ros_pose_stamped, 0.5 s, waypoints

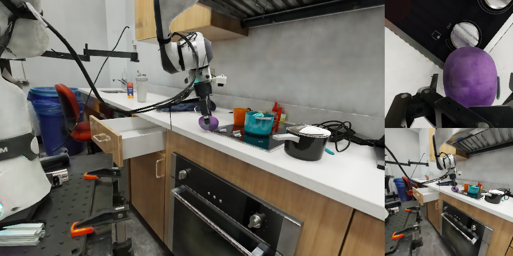R 583 237 43, 23 -11 -97, -53 -85 -3, 89. Camera 214 -458 229, 37 89 -27, 93 -37 6
pose: {position: {x: 0.5826, y: 0.2366, z: 0.0429}, orientation: {x: 0.952, y: -0.277, z: 0.129, w: 0.021}}
gripper: {position: 0.0886}

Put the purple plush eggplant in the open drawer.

pose: {position: {x: 0.5841, y: 0.2400, z: 0.0397}, orientation: {x: 0.952, y: -0.279, z: 0.126, w: 0.015}}
gripper: {position: 0.0885}
